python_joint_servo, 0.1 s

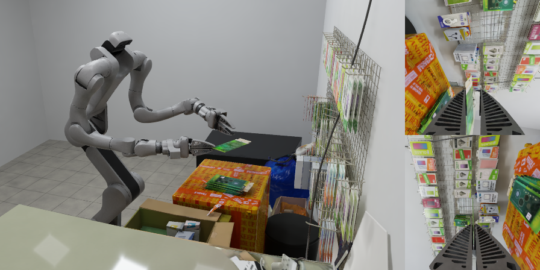R joints -80 3 0 -118 86 -21 3, 538 -88 183, 94 34 1, 1 0 -100, 4. L joints 60 -10 -20 -119 -105 52 39, 582 95 215, 83 -52 -20, 17 -11 98, 29. Camera 1057 -1673 855, -32 88 -34, 94 34 0
right.servo_j([-1.399, 0.056, 0.000, -2.054, 1.503, -0.372, 0.060])
right.gripper.move(0.004)
left.servo_j([1.044, -0.175, -0.342, -2.078, -1.835, 0.905, 0.673])
left.gripper.move(0.029)

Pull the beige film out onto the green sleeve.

right.servo_j([-1.406, 0.059, 0.001, -2.055, 1.496, -0.366, 0.062])
right.gripper.move(0.000)
left.servo_j([1.048, -0.166, -0.337, -2.077, -1.839, 0.896, 0.667])
